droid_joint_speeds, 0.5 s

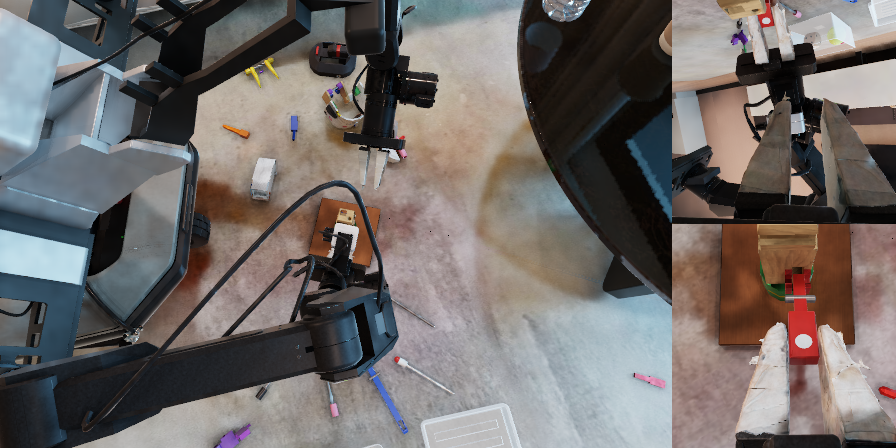R joints 20 132 -65 -47 27 -64, 310 -57 101, 15 72 -68, 98 -21 0, 16. L joints -19 121 -88 3 -43 -81, 361 55 210, -12 -84 -52, 95 -25 17, 21. Camera 298 -308 987, 0 33 -94, 100 0 0

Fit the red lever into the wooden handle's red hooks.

[0.01, 0.02, -0.03, 0.01, -0.01, 0.00, 1.00, 0.00, 0.00, 0.00, 0.00, 0.00, 0.00, 0.78]
